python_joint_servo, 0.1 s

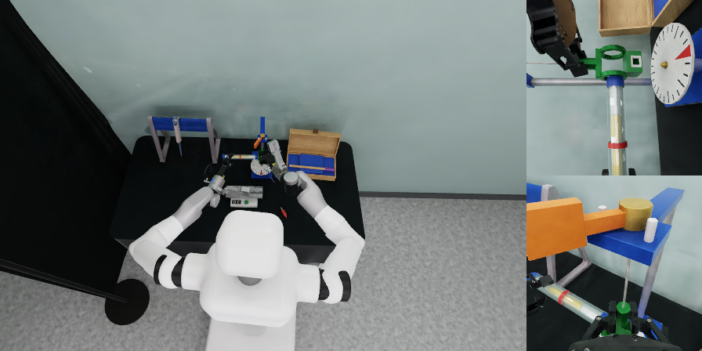R joints 45 26 -56 -84 52 20 -13, 613 15 198, 79 53 -31, 56 -83 0, 16. L joints -27 40 51 -87 38 20 8, 600 164 149, 96 -27 -11, -11 -1 -99, 24. Camera -157 -39 1333, 49 3 -87, 8 -100 1
right.servo_j([0.781, 0.451, -0.984, -1.472, 0.905, 0.356, -0.221])
right.gripper.move(0.016)
left.servo_j([-0.479, 0.691, 0.893, -1.512, 0.667, 0.345, 0.137])
left.gripper.move(0.024)

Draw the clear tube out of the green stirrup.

right.gripper.move(0.000)
left.servo_j([-0.473, 0.708, 0.884, -1.516, 0.659, 0.332, 0.147])
left.gripper.move(0.005)
